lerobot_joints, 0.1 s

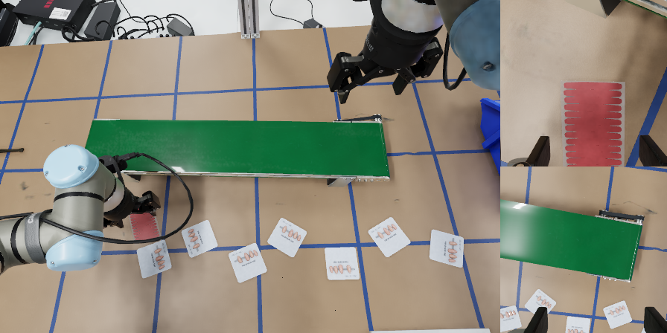R joints 96 -91 88 -91 -91 -2, 495 -202 360, 6 -1 -100, 12 -99 2, 87. L joints -82 -93 -136 -42 90 -11, 388 294 40, 0 0 -100, 32 -95 0, 79. Camera 173 -22 811, 41 4 -91, -2 -100 -5
{"right_j1.pos": 95.5, "right_j2.pos": -90.8, "right_j3.pos": 87.9, "right_j4.pos": -91.3, "right_j5.pos": -91.4, "right_j6.pos": -1.5, "right_grip.pos": 99, "left_j1.pos": -82.3, "left_j2.pos": -92.8, "left_j3.pos": -136.4, "left_j4.pos": -41.5, "left_j5.pos": 90.5, "left_j6.pos": -11.4, "left_grip.pos": 90}

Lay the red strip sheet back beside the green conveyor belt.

{"right_j1.pos": 95.5, "right_j2.pos": -90.8, "right_j3.pos": 87.9, "right_j4.pos": -91.3, "right_j5.pos": -91.4, "right_j6.pos": -1.5, "right_grip.pos": 99, "left_j1.pos": -82.3, "left_j2.pos": -92.8, "left_j3.pos": -136.5, "left_j4.pos": -41.4, "left_j5.pos": 90.5, "left_j6.pos": -11.4, "left_grip.pos": 90}
